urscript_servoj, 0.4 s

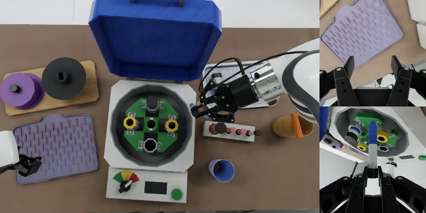R joints 27 12 -21 -101 57 89 42, 523 -111 264, -30 77 -56, -80 -52 -28, 22. L joints -8 -29 -2 -129 -1 101 19, 400 359 272, -1 0 -100, -44 -90 0, 65. Camera 444 9 851, 16 -2 -99, 0 -100 2
servoj([0.4639, 0.2125, -0.3733, -1.7578, 1.0030, 1.5500, 0.7401]) # right
rq_move(190) # right
servoj([-0.1441, -0.5033, -0.0362, -2.2588, -0.0159, 1.7634, 0.3381]) # left
rq_move(66) # left

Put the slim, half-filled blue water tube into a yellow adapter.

servoj([0.4590, 0.2795, -0.3399, -1.7366, 1.1434, 1.4421, 0.9598]) # right
rq_move(254) # right
